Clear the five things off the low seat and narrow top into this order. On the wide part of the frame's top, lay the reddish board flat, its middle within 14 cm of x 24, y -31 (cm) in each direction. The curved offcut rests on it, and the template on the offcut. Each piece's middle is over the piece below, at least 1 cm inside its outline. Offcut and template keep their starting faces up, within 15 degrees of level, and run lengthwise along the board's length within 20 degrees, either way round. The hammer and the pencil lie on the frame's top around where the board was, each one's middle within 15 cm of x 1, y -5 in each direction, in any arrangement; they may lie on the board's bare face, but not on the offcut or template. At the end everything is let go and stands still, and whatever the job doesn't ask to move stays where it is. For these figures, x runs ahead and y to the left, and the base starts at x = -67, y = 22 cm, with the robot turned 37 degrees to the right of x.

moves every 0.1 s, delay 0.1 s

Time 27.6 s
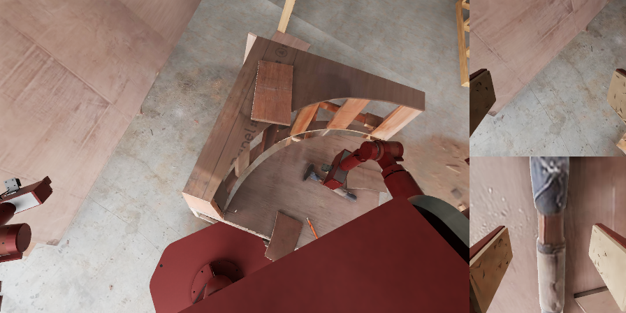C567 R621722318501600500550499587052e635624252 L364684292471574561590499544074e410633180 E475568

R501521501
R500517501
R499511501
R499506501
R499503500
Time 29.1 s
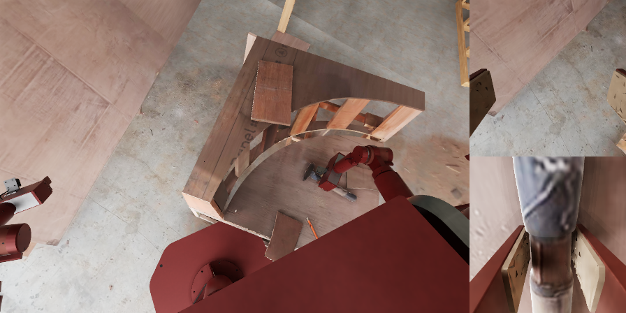C567 R621731319501600500550499587026e631626255 L364684291471574561590499544074e410633180 E475568

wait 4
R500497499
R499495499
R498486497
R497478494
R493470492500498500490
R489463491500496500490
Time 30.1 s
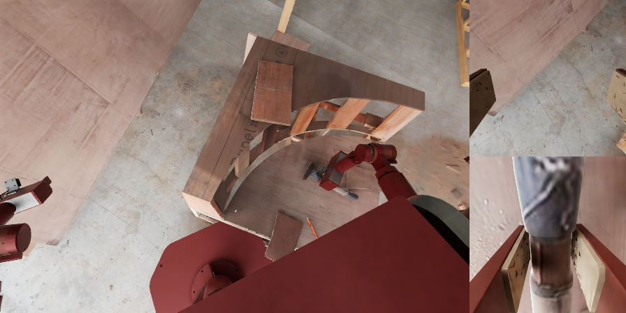C567 R618723318501600501550499587026e633625253 L364684291471574561590499544074e410633180 E475568

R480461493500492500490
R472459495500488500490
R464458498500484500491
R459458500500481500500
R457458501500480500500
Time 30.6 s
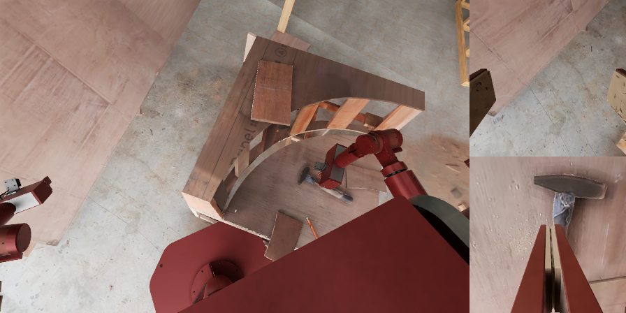C567 R604702314500600500532500595000e636623250 L364684292471574561590499544074e410633180 E475568

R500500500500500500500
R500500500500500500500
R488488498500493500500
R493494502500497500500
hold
